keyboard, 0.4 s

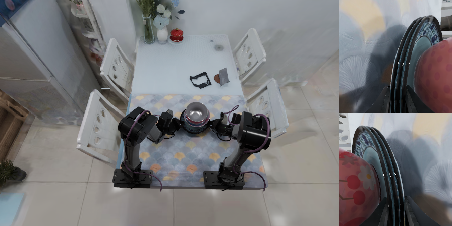R 223 931 495, -65 51 56, 52 84 -16, 14. L 64 933 501, 68 52 52, 55 -83 11, 14. Camera 976, -1 85 52, 100 1 0

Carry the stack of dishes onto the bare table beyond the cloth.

R> a21 r21 w42 x14 L> a22 r22 w41 x14
